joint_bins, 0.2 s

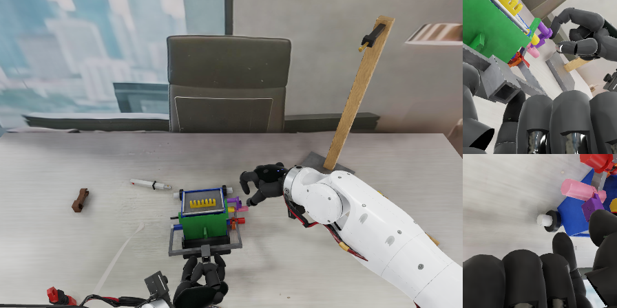R joints -63 -58 45 -80 -36 -8 19, 510 -67 94, -20 65 -74, -98 -11 18, 23, tips -17 -131 191, -8 -160 191, -19 -117 104, -8 -115 99, 5 -116 88. L joints 52 -43 16 -105 160 3 -28, 361 36 71, 93 10 -36, 11 -99 0, 35, tips -24 132 202, -17 172 195, -13 122 113, 1 121 103, 13 122 90. Camera 90 -16 695, 69 -1 -73, -2 -100 0

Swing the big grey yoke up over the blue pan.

128 128 128 128 128 128 128 69 128 128 128 128 128 128 128 128 128 128 128 128 128 128 128 124 125 132 134 126 132 127 95 128 128 128 128 128 128 128 128 128 128 128 128 128 128 128
